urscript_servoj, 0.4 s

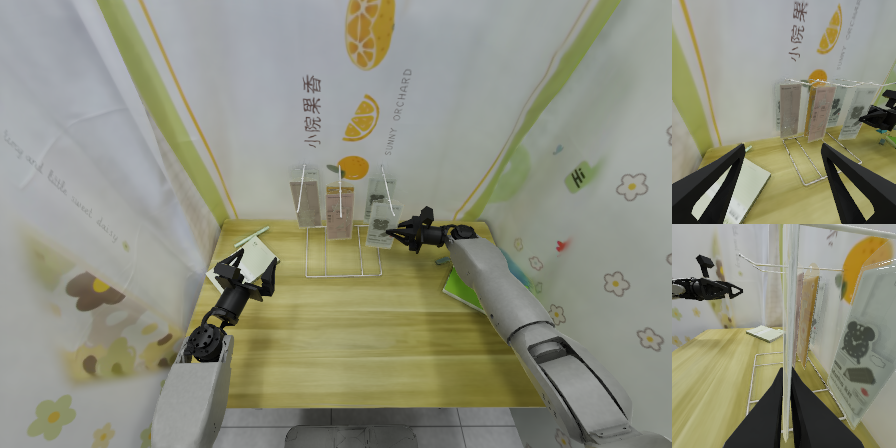R joints -24 -20 21 53 -27 18 77, 647 -109 160, 16 99 0, 99 -16 1, 7. L joints -24 12 6 -112 13 0 19, 506 250 243, 95 -31 0, -31 -95 0, 89. Torso joints -213. Base. Head 0 53. Camera 161 60 828, 61 -1 -79, -1 -100 0
servoj([-0.4255, -0.3435, 0.3677, 0.9194, -0.4707, 0.3200, 1.3449]) # right
rq_move(235) # right
servoj([-0.4111, 0.2061, 0.1032, -1.9620, 0.2307, -0.0064, 0.3300]) # left
rq_move(3) # left
set_torso([-0.213])
set_base([0.000, 0.000, 0.0000])
set_head([0.0000, 0.9270])

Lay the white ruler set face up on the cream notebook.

servoj([-0.3211, -0.3858, 0.3533, 1.0726, -0.4732, 0.2767, 1.3058]) # right
rq_move(242) # right
set_base([0.000, 0.000, -0.0006])
